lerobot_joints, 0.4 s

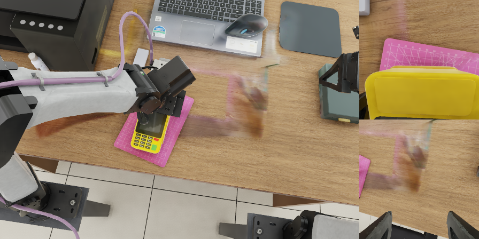R joints -7 84 89 -80 -18 -11, 298 -293 257, 28 27 -92, 15 -96 -24, 53. L joints -47 104 61 -29 -18 -39, 296 71 55, 44 -1 -90, -8 -100 -3, 89. Camera -3 8 714, 35 -1 -94, 14 -99 6
{"right_j1.pos": -6.5, "right_j2.pos": 84.4, "right_j3.pos": 89.0, "right_j4.pos": -79.8, "right_j5.pos": -17.5, "right_j6.pos": -11.1, "right_grip.pos": 59, "left_j1.pos": -46.8, "left_j2.pos": 103.6, "left_j3.pos": 60.8, "left_j4.pos": -28.8, "left_j5.pos": -18.1, "left_j6.pos": -38.9, "left_grip.pos": 99}

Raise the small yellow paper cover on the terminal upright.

{"right_j1.pos": -6.5, "right_j2.pos": 84.4, "right_j3.pos": 89.0, "right_j4.pos": -79.8, "right_j5.pos": -17.5, "right_j6.pos": -11.1, "right_grip.pos": 60, "left_j1.pos": -54.8, "left_j2.pos": 92.8, "left_j3.pos": 42.7, "left_j4.pos": 5.9, "left_j5.pos": -40.8, "left_j6.pos": -33.1, "left_grip.pos": 100}
